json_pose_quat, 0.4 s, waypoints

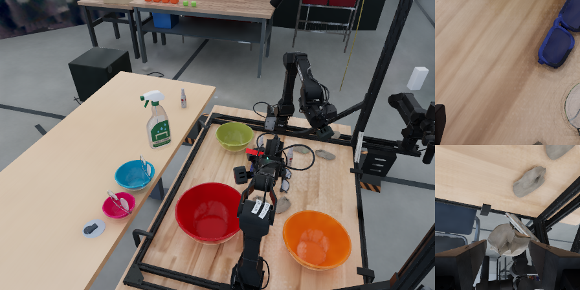R -198 -251 177, -58 -22 -79, 34 -94 2, 54. L 58 48 157, 36 -62 -70, -87 -49 -1, 79. Camera -33 887 981, 21 -74 -64, -96 -27 0
{"right": {"position": [-0.198, -0.251, 0.177], "rotation": [0.063, 0.932, 0.158, -0.321], "gripper": 0.054}, "left": {"position": [0.058, 0.048, 0.157], "rotation": [0.191, 0.796, -0.466, 0.335], "gripper": 0.079}}

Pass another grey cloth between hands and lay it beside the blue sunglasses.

{"right": {"position": [-0.154, -0.168, 0.161], "rotation": [0.004, 0.948, -0.006, -0.317], "gripper": 0.047}, "left": {"rotation": [0.191, 0.796, -0.466, 0.336]}}
